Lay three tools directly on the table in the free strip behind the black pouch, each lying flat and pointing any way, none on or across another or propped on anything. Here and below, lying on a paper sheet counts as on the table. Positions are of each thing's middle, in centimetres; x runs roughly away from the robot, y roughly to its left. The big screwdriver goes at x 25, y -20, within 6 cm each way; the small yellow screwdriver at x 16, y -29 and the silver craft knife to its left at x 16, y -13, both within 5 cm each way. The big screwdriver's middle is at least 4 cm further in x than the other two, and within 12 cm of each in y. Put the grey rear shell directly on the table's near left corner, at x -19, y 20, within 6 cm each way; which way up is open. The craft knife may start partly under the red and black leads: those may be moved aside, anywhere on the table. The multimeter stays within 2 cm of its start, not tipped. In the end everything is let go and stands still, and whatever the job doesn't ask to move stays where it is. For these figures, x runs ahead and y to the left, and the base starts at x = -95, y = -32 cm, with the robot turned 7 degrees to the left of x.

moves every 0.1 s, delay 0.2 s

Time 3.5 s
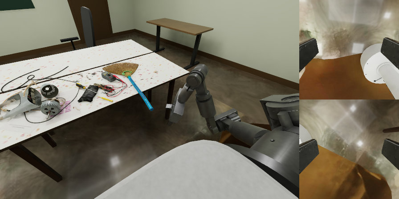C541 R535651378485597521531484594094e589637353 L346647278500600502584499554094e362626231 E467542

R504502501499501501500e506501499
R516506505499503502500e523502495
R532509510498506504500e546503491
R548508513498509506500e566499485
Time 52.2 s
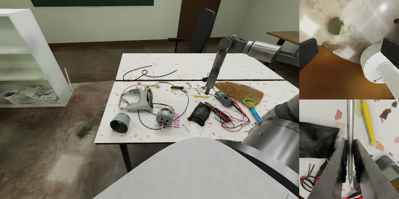C542 R593640424500600499544501590007e646550368 L345647271500600502581499559094e364626225 E464542

R424521524501484500493e433501537
R433519517501487500493e441503527
R448514510500490500493e454504519
R469509504500494500493e473503510
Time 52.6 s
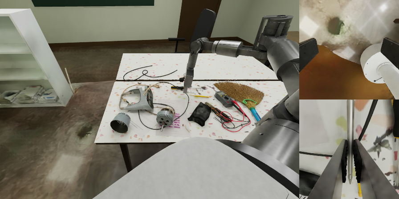C542 R562648435500600500522500598007e622549384 L345647271500600502581499559094e364626225 E464542

R487504501e490501503
R498501500
hold
hold
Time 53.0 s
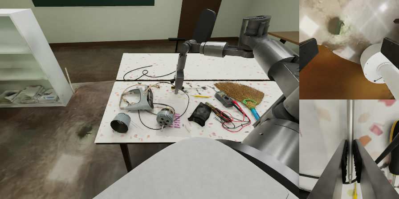C542 R554650436500600500517500599007e612550388 L345647271500600502581499559094e364626225 E464542

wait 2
R500506501
R499512501
R499513500
R500510500
R500507500
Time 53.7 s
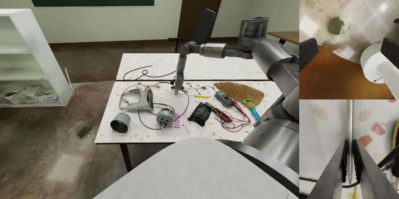C542 R554654436500600500517500599007e612552389 L345647271500600502581499559094e364626225 E464542

R500503500500500501520
R500501500500500501520
R500500500500500500509
hold
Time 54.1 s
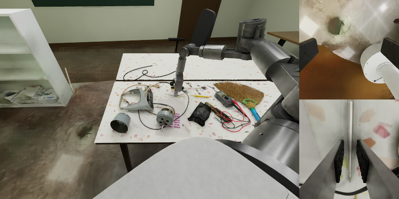C542 R554656436500600500517500599027e611552389 L345647271500600502581499559094e364626225 E464542

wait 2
R500480500
R500460500
R499449501501500500540
R500447500501500500540
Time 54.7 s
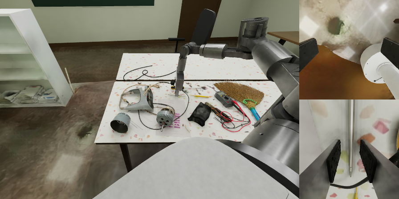C542 R555649436501600500516500599027e612549388 L345647271500600502581499559094e364626225 E464542

R500445501500500501540
R499445501500500501527
R499446501500500500514
R500446500
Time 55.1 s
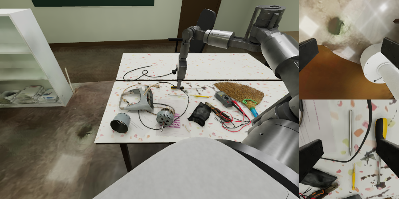C542 R556626435500600500517500599090e614540386 L345647271500600502581499559094e364626225 E464542

R499468500
R499490501
hold
hold
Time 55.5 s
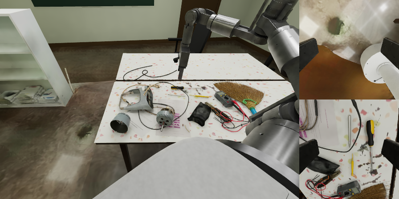C542 R555612436500600500517500599093e613534385 L345647271500600502581499559094e364626225 E464542

hold
hold
hold
hold
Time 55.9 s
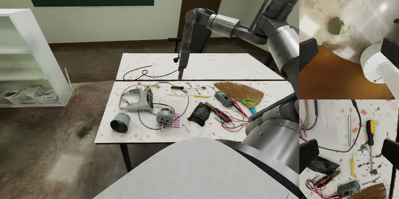C542 R555612436500600500517500599093e613534385 L345647271500600502581499559094e364626225 E464542

hold
hold
hold
hold
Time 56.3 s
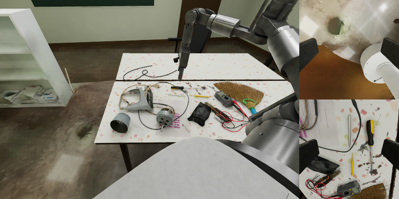C542 R555612436500600500517500599093e613534385 L345647271500600502581499559094e364626225 E464542

hold
hold
hold
hold
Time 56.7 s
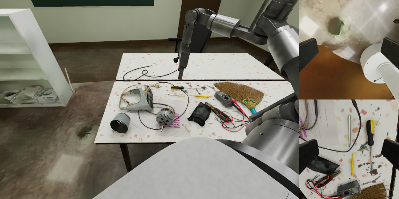C542 R555612436500600500517500599093e613534385 L345647271500600502581499559094e364626225 E464542

done
